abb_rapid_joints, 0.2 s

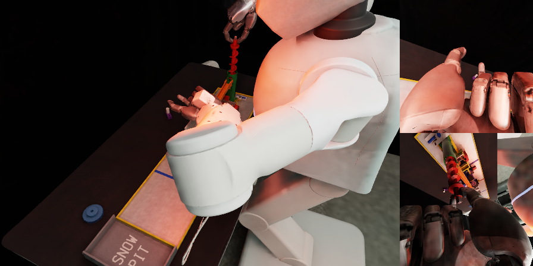R joints 134 -104 -29 121 -109 37 23, 339 -327 305, 0 15 -99, -99 -17 -2, 14, tips -49 -81 194, -46 -104 195, -28 -77 96, -8 -81 90, 9 -89 81. L joints 109 -55 -44 132 126 24 6, 419 60 264, 97 -17 19, -12 -96 -27, 47, tips -57 65 197, -55 122 198, -29 79 95, -10 81 92, 9 87 82. Camera 94 682 765, 27 -68 -68, -93 -36 0
T_ROB_R: MoveAbsJ [134.2,-103.9,-28.7,120.6,-109.0,36.8,23.1], vmax, fine, tool0;
T_ROB_R: g_MoveTo 14.1;
T_ROB_R: Set_thumb [-48.7,-81.5,193.8];
T_ROB_R: Set_index [-46.4,-103.5,194.6];
T_ROB_R: Set_middle [-28.0,-76.6,96.3];
T_ROB_R: Set_ring [-8.0,-81.2,89.5];
T_ROB_R: Set_little [9.5,-88.5,80.6];
T_ROB_L: MoveAbsJ [109.2,-55.4,-43.6,131.6,126.0,24.4,5.9], vmax, fine, tool0;
T_ROB_L: g_MoveTo 46.7;
T_ROB_L: Set_thumb [-57.2,65.0,197.1];
T_ROB_L: Set_index [-55.4,121.7,197.7];
T_ROB_L: Set_middle [-28.7,78.6,95.2];
T_ROB_L: Set_ring [-9.9,81.1,91.5];
T_ROB_L: Set_little [8.7,87.4,81.7];

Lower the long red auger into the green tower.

T_ROB_R: MoveAbsJ [133.6,-104.0,-29.8,120.5,-109.7,35.3,22.7], vmax, fine, tool0;
T_ROB_R: g_MoveTo 0.0;
T_ROB_R: Set_thumb [-48.8,-81.4,193.9];
T_ROB_R: Set_middle [-28.1,-76.6,96.3];
T_ROB_L: g_MoveTo 49.5;
T_ROB_L: Set_thumb [-57.2,65.2,197.1];
T_ROB_L: Set_index [-55.2,121.4,197.7];
T_ROB_L: Set_ring [-9.8,81.0,91.6];
T_ROB_L: Set_little [8.6,87.5,81.6];
